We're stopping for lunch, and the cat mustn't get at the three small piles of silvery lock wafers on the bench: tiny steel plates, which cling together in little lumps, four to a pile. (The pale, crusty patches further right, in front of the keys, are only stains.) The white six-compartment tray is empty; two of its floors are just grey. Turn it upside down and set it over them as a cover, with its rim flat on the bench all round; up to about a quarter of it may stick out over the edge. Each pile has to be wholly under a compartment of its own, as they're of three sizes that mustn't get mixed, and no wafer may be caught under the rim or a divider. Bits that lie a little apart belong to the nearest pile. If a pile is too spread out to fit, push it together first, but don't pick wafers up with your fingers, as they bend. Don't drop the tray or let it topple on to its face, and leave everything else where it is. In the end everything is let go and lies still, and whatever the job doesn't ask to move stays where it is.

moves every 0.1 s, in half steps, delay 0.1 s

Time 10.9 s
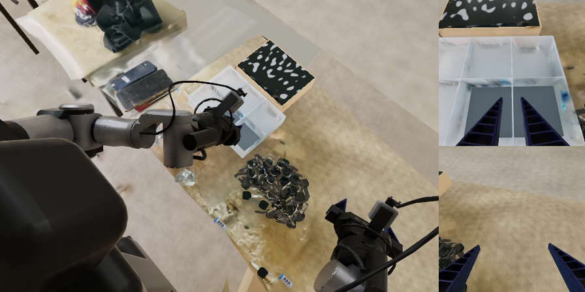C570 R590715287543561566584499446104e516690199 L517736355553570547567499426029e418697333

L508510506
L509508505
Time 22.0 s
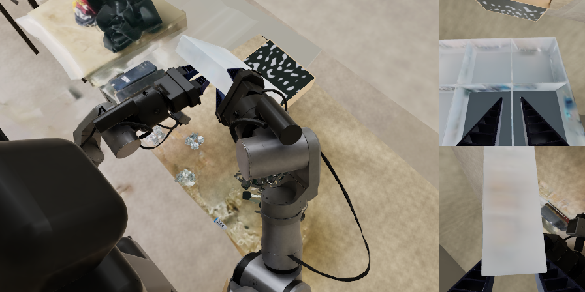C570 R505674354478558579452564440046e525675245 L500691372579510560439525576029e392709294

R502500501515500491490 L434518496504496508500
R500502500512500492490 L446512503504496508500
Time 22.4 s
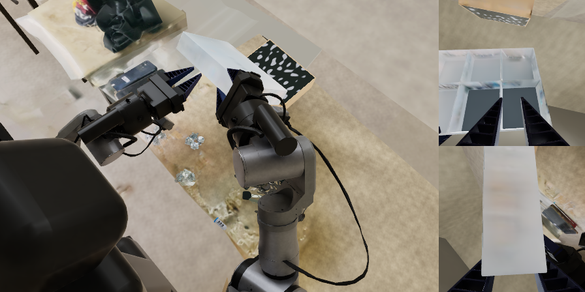C570 R506674354481552583455571446046e524678242 L489694372577513562437520575029e381707293

R498504499521500486490 L437508550506488512500e454486532
R498502499512500492490 L461504530504494508500e462488531
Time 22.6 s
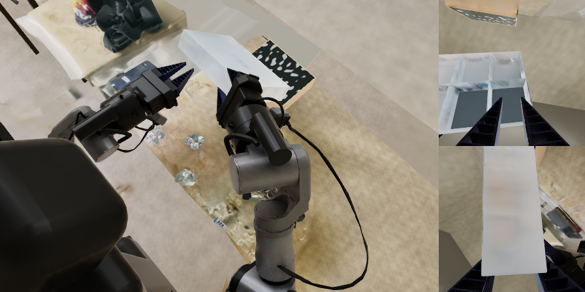C570 R506674354484547587459577451046e523681240 L484694376574514565433517573029e377706295

R497502498512500492490 L462502531505494509500
R497500500517500488490 L452504541504492511500
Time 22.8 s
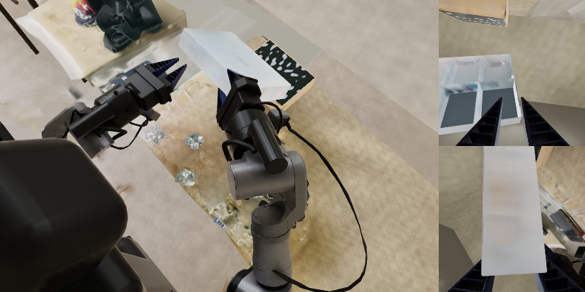C570 R506674354485543589461580455046e522683238 L480695379573515567431514571029e374705298

R494506498520500488490 L440506552507490513500
R494504498512500492490 L462502531504494508500
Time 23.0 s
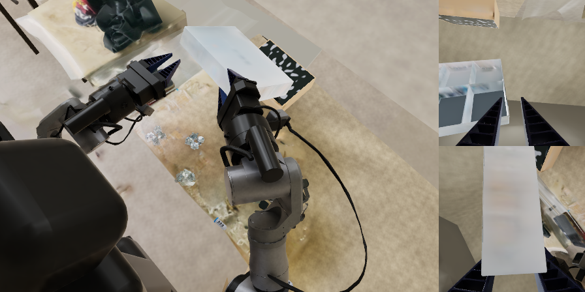C570 R506674355487538592464585460046e520686236 L475695384570517569429509570029e371704300

R484516488512500492490 L465498534503492510500
R478524480516500490490 L457494548504490514500
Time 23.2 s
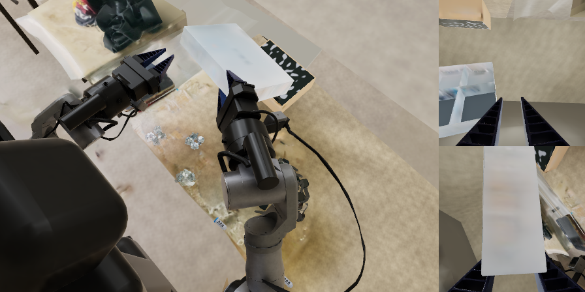C570 R506675354488535593466586463046e519688234 L472695386569517571428507569029e369703301

R468538472516498490490 L450488560509488515500
R480522484511498493490 L470492538507494511500
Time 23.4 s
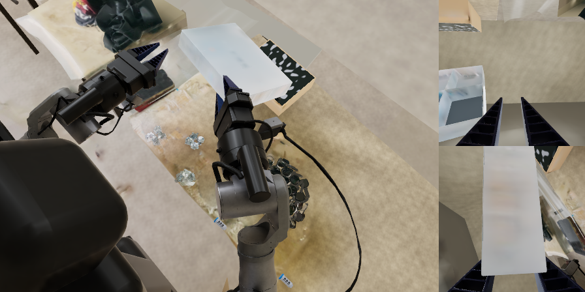C570 R504678352490529595470591470046e516692229 L466694392564520574424502565029e367702305

R475528477505500497490 L486496517503498505500
R467538468505500497490 L493494509
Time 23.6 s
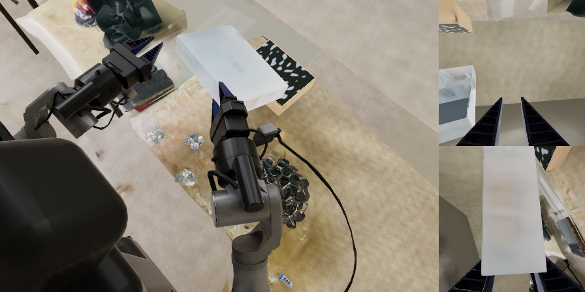C570 R502680350491526596472592473046e513695224 L464694395563520575423498564029e366701307

R453554460504498498490 L491492511500498503500
R472530475 L494492508
